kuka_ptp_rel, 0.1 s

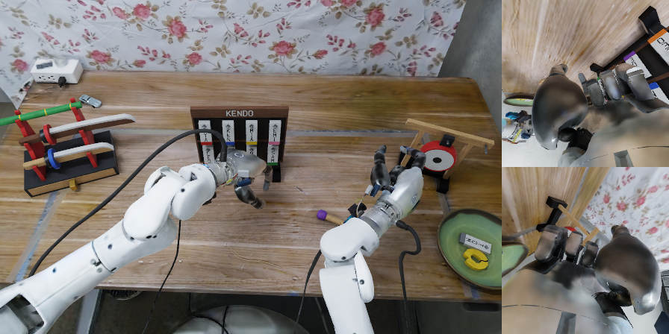R joints -71 1 -5 -116 -19 -29 -49, 554 -351 196, 100 -2 6, 2 100 7, 33, tips 29 -137 246, 30 -180 245, 29 -143 144, 51 -138 138, 63 -148 117. L joints 32 35 52 -117 49 25 -44, 490 -59 106, -8 -23 -97, 97 -24 -2, 32, tips -45 148 230, -42 190 229, -14 157 133, 6 160 130, 24 168 117. Camera 32 -28 877, 57 0 -82, -1 -100 0

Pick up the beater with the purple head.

R: GRIP(35.1)
L: PTP_REL {A1 -0.42, A2 -1.74, A3 0.69, A4 2.31, A5 -0.67, A6 -1.03, A7 1.22}
L: GRIP(34.5)
